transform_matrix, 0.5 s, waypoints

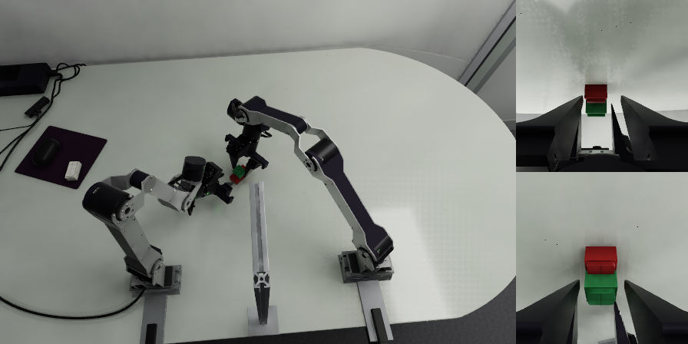R 327 47 35, -30 30 -91, -71 -70 0, 48. L 297 91 30, 53 -53 -66, 71 71 0, 48. Camera -199 5 913, 51 -2 -86, -6 -100 -2
right matrix: 0.636 -0.712 -0.298 0.327 -0.646 -0.702 0.299 0.047 -0.422 0.002 -0.906 0.035; gripper: 0.048
left matrix: -0.466 0.707 0.532 0.297 0.468 0.707 -0.530 0.091 -0.751 0.002 -0.660 0.030; gripper: 0.048

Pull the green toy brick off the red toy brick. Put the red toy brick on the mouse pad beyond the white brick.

right matrix: 0.635 -0.712 -0.299 0.327 -0.646 -0.702 0.299 0.047 -0.423 0.003 -0.906 0.035; gripper: 0.049
left matrix: -0.469 0.714 0.520 0.309 0.480 0.700 -0.529 0.070 -0.741 0.001 -0.671 0.015
